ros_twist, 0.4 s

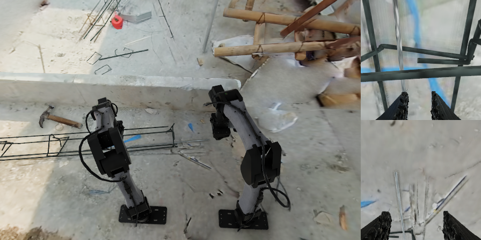R 322 -98 157, 0 1 -100, -99 -11 0, 49. L 325 365 59, 1 0 -100, 99 12 1, 23. Camera -132 36 968, 54 3 -84, 5 -100 -1

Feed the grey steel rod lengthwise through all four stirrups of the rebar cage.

right_twist: {linear: {x: 0.000, y: 0.000, z: 0.000}, angular: {x: 0.00, y: 0.00, z: 0.00}}
right_gripper: {position: 0.050}
left_twist: {linear: {x: -0.050, y: -0.053, z: 0.129}, angular: {x: 0.01, y: -0.02, z: -0.02}}
left_gripper: {position: 0.024}
